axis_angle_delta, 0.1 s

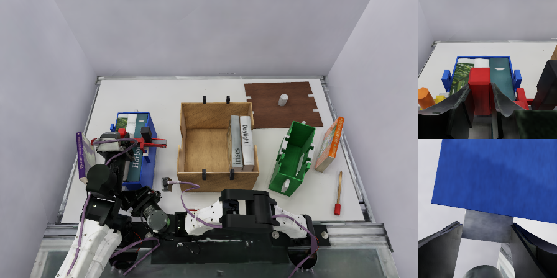R 112 288 134, 76 65 -1, 16 -20 -97, 53. L 270 285 247, 99 1 10, 1 -100 0, 20. Camera -162 15 944, 51 -1 -86, -1 -100 0

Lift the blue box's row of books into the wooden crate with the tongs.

right position: 0.1 -0.1 -0.1; rotation: 0.57 0.79 -0.21 1.1; gripper: 1.2
left position: 0.0 -0.1 0.2; rotation: 1.00 0.00 0.05 1.4; gripper: 0.0
